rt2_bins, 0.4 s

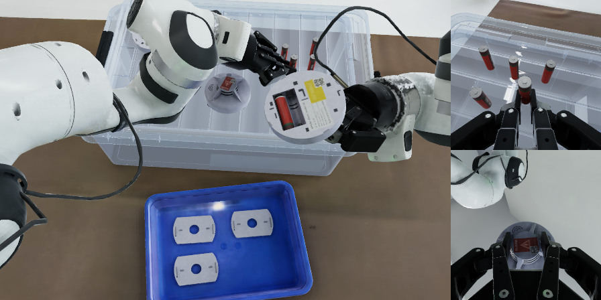R 311 -63 453, -52 73 45, -78 -62 11, 45. L 595 -70 226, 19 -79 -59, -97 -25 2, 13. Camera 1 13 910, 50 4 -87, 7 -100 -1

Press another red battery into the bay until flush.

0 128 128 128 128 128 128 239 95 146 156 132 169 137 255
